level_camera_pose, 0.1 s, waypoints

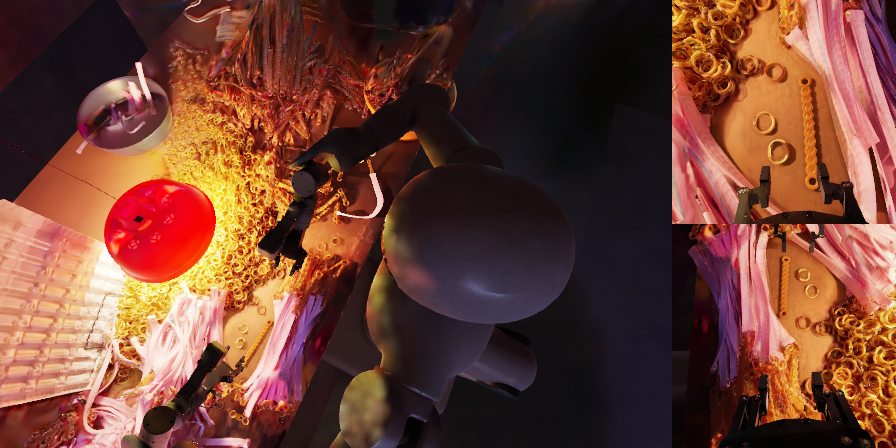R -133 844 189, -30 74 -61, -90 0 44, 40. L -279 957 -34, 31 79 53, 86 0 -51, 44. Camera 1014, 0 94 34, 100 0 0
R467711297470574439410500544040 L430739242531579553586500449044

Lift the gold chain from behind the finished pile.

R467711297470574440410500545039 L432740243531579553586500449040
